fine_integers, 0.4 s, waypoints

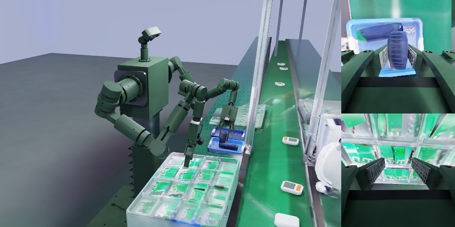R 413 -332 186, -15 -1 -99, 6 -100 0, 64. L 472 261 61, -11 -34 -93, -99 4 10, 38. Base. Head 0 51. Camera 779 -1584 901, -32 88 -34, 94 34 0
41319,-33152,18645,31251,946,-2414,6376,47169,26123,6064,19669,-20072,2452,3791,0,0,0,-1,8981

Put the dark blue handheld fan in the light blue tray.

41327,-33141,18646,31236,934,-2434,6319,47149,26226,5938,19644,-20031,2380,6588,-12,1,-7,1,8967
